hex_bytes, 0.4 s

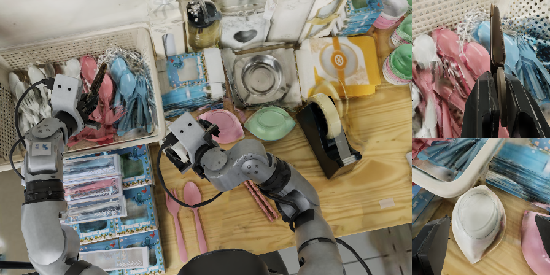R -47 833 226, -46 70 55, 75 -3 66, 79. L -239 810 305, 28 62 73, 95 -9 -29, 9. Camera 907, 0 97 26, 100 0 0

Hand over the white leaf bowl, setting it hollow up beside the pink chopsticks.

8197D08527D67C088D0007FB7F87FD800800800FFF
